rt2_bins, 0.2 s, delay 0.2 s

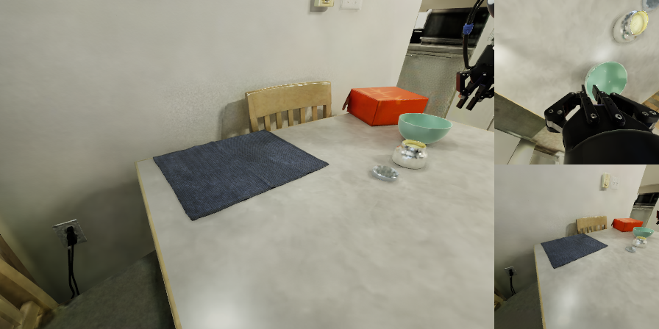R 575 -306 137, 12 11 -99, 69 70 16, 22. Camera 259 627 360, 76 -40 -51, -48 -88 -1

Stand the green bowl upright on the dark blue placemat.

0 128 128 128 128 129 128 116
